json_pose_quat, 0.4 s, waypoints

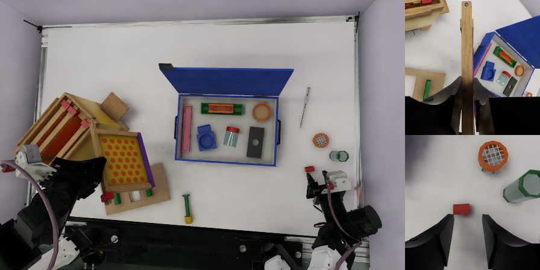R 256 -438 47, 83 18 -53, 22 -97 3, 40. L 286 134 317, 75 5 -66, 46 -76 46, 14. Camera 327 -194 896, 5 13 -99, 4 -99 -13
{"right": {"position": [0.256, -0.438, 0.047], "rotation": [0.042, -0.868, -0.106, -0.484], "gripper": 0.040}, "left": {"position": [0.286, 0.134, 0.317], "rotation": [0.119, 0.852, 0.326, 0.392], "gripper": 0.014}}

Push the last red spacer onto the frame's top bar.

{"right": {"position": [0.260, -0.426, 0.041], "rotation": [0.069, -0.854, -0.120, -0.502]}, "left": {"position": [0.286, 0.133, 0.317], "rotation": [0.119, 0.852, 0.326, 0.391], "gripper": 0.000}}
